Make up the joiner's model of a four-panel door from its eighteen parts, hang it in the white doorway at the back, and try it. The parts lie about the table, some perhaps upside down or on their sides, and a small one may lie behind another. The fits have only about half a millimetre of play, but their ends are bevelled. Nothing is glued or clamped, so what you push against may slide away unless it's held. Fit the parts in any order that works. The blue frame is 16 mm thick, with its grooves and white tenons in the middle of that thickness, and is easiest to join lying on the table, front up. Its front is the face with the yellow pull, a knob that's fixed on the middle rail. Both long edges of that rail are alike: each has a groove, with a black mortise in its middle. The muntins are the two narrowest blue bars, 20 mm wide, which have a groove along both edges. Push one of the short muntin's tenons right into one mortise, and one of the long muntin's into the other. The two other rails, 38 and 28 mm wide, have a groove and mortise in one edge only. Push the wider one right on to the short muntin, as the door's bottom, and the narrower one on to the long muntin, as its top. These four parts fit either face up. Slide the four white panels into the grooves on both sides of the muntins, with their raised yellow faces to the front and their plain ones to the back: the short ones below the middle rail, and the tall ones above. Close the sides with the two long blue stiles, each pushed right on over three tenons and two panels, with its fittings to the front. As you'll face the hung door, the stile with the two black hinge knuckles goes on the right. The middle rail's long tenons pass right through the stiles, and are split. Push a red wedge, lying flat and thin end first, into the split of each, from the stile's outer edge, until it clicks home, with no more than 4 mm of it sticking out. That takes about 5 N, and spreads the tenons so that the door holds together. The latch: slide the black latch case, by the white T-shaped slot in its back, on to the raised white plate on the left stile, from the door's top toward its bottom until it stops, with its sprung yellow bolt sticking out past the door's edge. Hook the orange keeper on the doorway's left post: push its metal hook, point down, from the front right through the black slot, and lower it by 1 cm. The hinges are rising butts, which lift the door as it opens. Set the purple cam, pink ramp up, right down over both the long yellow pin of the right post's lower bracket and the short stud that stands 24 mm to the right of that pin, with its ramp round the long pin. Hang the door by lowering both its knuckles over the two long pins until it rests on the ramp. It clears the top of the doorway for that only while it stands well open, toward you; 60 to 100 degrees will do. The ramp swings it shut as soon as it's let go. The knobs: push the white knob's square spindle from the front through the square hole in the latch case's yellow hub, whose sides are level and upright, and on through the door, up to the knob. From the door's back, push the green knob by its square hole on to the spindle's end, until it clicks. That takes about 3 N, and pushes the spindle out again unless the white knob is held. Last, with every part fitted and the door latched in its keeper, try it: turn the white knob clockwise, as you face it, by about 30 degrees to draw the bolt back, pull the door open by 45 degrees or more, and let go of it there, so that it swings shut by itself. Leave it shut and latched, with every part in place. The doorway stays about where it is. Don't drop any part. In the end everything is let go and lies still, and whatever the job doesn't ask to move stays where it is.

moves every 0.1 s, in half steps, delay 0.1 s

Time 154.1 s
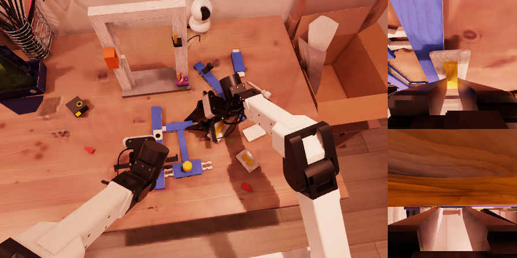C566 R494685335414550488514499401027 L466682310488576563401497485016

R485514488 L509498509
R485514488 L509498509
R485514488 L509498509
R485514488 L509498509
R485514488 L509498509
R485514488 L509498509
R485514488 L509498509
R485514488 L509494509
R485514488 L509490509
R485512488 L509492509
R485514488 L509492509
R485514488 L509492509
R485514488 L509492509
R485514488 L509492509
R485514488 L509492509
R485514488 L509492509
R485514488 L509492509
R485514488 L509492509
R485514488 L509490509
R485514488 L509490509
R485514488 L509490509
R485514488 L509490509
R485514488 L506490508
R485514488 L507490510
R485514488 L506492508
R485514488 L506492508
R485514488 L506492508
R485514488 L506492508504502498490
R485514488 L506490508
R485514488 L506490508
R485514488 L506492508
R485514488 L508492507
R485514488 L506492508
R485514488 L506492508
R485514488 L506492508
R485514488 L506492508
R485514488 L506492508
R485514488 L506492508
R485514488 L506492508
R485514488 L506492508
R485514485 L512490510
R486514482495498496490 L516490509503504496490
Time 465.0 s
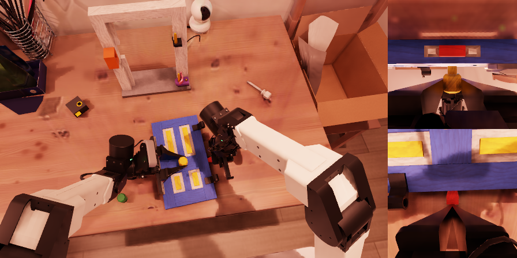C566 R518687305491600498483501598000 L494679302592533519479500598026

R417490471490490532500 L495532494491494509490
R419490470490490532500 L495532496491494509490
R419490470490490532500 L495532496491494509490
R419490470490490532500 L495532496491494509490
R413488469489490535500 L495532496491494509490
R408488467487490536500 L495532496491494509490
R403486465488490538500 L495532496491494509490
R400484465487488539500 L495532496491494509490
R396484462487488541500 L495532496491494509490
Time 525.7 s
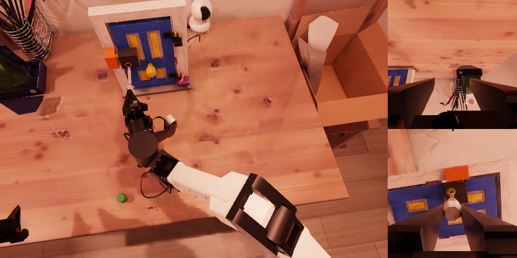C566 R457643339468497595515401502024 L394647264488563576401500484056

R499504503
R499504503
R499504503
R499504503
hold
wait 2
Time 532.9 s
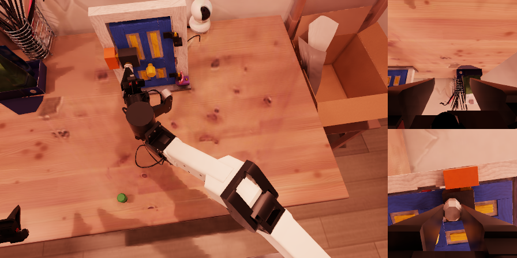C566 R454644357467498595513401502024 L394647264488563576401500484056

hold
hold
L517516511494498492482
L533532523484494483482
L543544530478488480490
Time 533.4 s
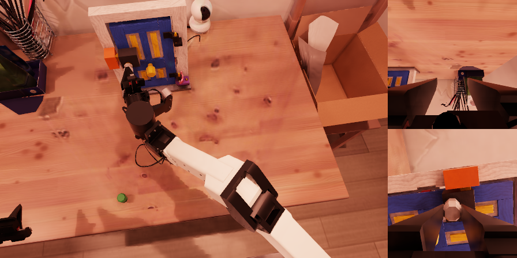C566 R454644357467498594513401502024 L397649266490566575401502485044

L546548528477482483500
L541540522481484485500
L540538520483482489500
L549538520482482491500
L554540521481480494500
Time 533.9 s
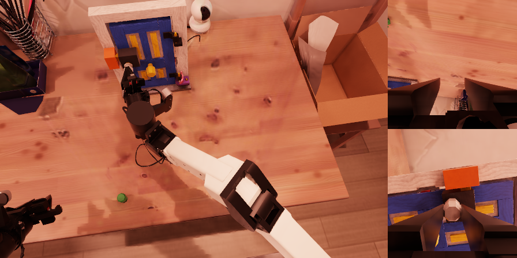C566 R454644357467497594514401502024 L409659272493578562404511475039

L530524514489484497500
L531522508492484502500
L546524510491482505500
L560534511488482504500
L531522507495484503500
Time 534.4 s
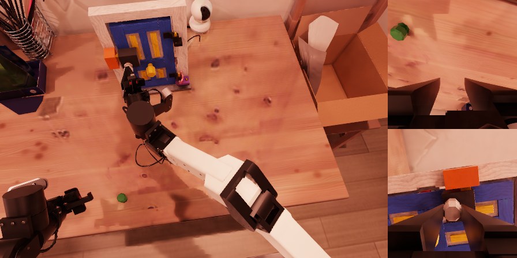C566 R454644357467497594514401502024 L422666275490584553406510466039

L533516503499484507500
L547518503501484511500
L553522502499484512500
L540516499503484510500
L530508498507486510500
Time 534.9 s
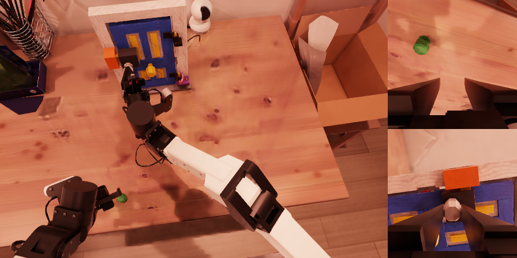C566 R454644357467497594514401502024 L435671276481585550409504458039

L524506499506488508500
L517506498505490509500
L508504498504492507500
L506500499505494506500
L506500499505494504500
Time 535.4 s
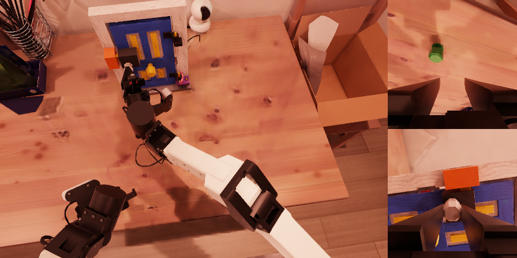C566 R454644357467497594514401502024 L441673275476582551411503454039

L508502498503494505500
L505502497504494507500
L505502497504496507500
L503502496504496507500
L499502498503496505500
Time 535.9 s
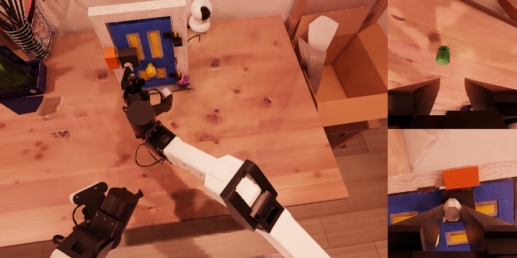C566 R454644357467497594514401502024 L445673275474581553412502453039

L493500499
L491500500
L491500500
L491500500
L493500499
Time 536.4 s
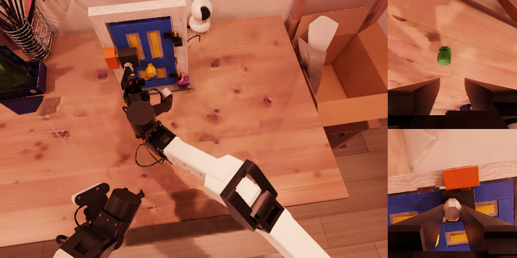C566 R454644357467497594514401502024 L445673275472580554412502452039

L495500498
hold
hold
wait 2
L509512500501500502500
L519524501504498503500
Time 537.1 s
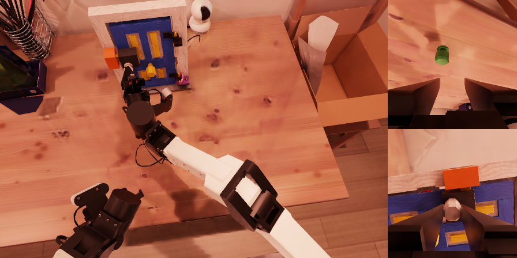C566 R454644357467497594514401502024 L444673275471579554413501451039

L526530502508498503500
L524526503510498502500
L518518504510498502500
L510516506506500499500
L504514507
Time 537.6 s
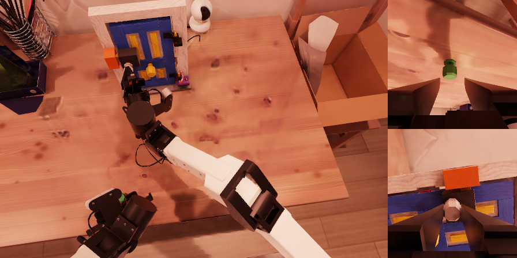C566 R454644357467497594514401502024 L449680275468576556413501451039

L501514506
L502510504
L502510504
L503514505
L502512504
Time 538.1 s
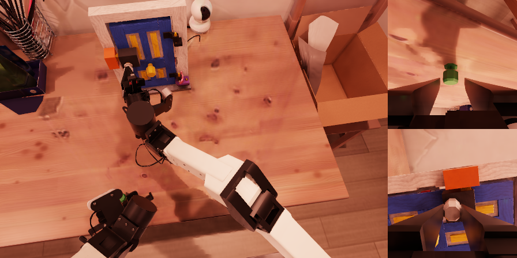C566 R454644357467497594514401502024 L448682276468576557413502450039

L502510504
L502508504
L504506503500502500462
L504504500500502500462
L504502500500502500476
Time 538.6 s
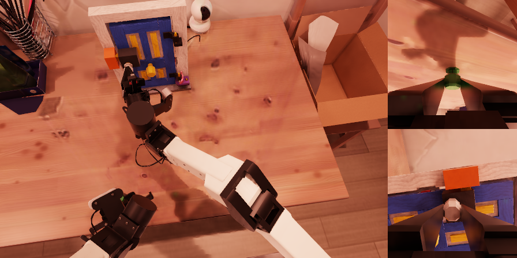C566 R454644357467497594514401502024 L448684276468575557413501450024

L504502500499502498478
L504502500499502498478
L504502498497502499478
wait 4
R500500500499500514490
R500498500494500528490
R501498502494500535490
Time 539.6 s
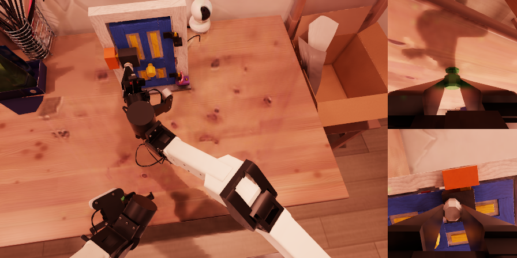C566 R454644357467496594518402502024 L449684276469576557413502451024

R501498502493500538490
R501498502494500539490
R504498503494500539490
R504498503494500539490
R504498503494500539490
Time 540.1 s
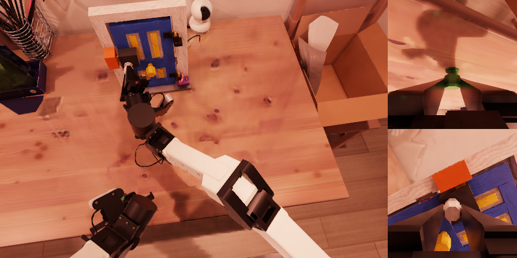C566 R454643358469492595546411507024 L449684276469576557413502451024

R501500502495500525490
R500500500497500511490
R502500495499494503490
R503500489500490500490
R505500484500488500490
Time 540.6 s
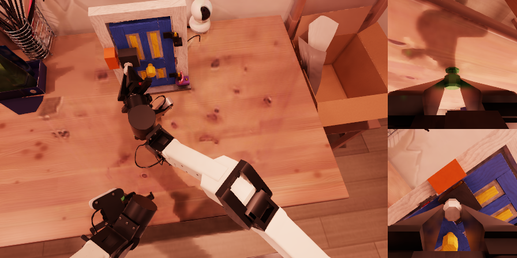C566 R454643357468489594557419510024 L449684276469576557413502451024

R506500490500492500490
R507500492498494501490
R508500489498492501490
R508500489500492500490
R510500488500492500490
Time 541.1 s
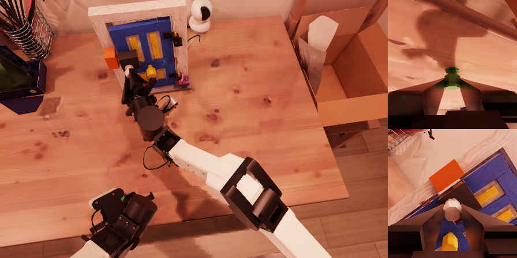C566 R455643355460489591556419515024 L449684276469576557413502451024

R511500487499490498490
R510500485497490499490
R507500492498494501490
R505500497
hold
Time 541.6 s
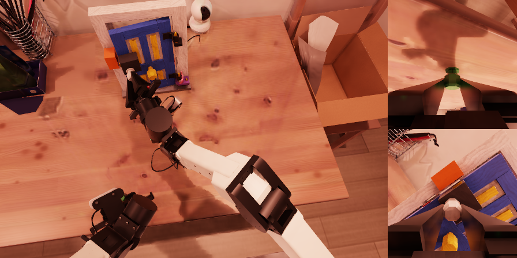C566 R456643353454489588555419519024 L449684276469576557413502451024

R504502500
hold
hold
hold
hold
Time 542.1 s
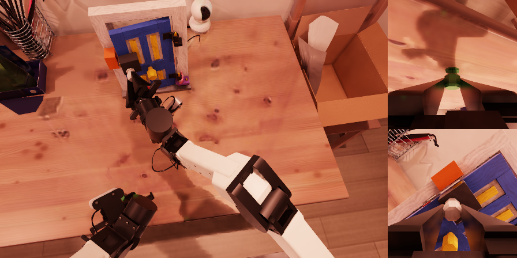C566 R456643352453489588555419520024 L449684276469576557413502451024

R513500486499486498490 L500474500
R524500469501472497490 L500448500
R524500460502460499490 L503426501500498496490
R528500463502458499490 L506420499499494489490
R518500475500470500490 L503446496498494492490
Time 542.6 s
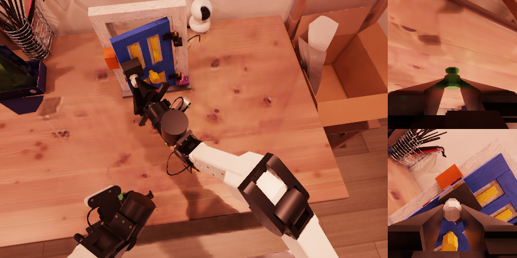C566 R460643346439490578550419529024 L450675276472578556413503451024

R521502475500470500490 L502470504495492482490
R530502471500464500490 L507480512492492472490
R539500466502456499490 L516470521492490463490
R541500467501454497490 L517468520493492461490
R544500472499454498490 L515464519493492461490
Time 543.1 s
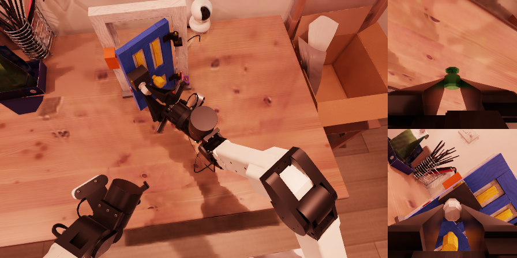C566 R468642339419490558541419542024 L453668277487586549417517447024

R545500474499454498490 L515460519493492461490
R549500477500454500490 L515452519495492460490
R551500480502456499490 L514450518496494459490
R552498484502456499490 L512444519496494459490
R553498488502454499490 L510438519499494460490
